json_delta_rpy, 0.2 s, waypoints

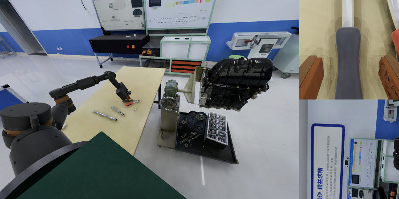R 107 -494 620, 99 1 15, 15 -1 -99, 72. L 529 605 30, 25 -29 -92, -75 -66 0, 31. Base. Head 35 43. Camera 92 32 625, 59 46 -66, 57 -82 -6

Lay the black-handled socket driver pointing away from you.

{"right": {"position": {"x": 0.1, "y": 0.0, "z": 0.0}}, "left": {"position": {"x": -0.1, "y": 0.2, "z": -1.9}, "rotation": {"roll": 0.0, "pitch": 0.0, "yaw": -0.1}, "grip": 0.41}, "head": {"pan": -0.1, "tilt": -0.1}}
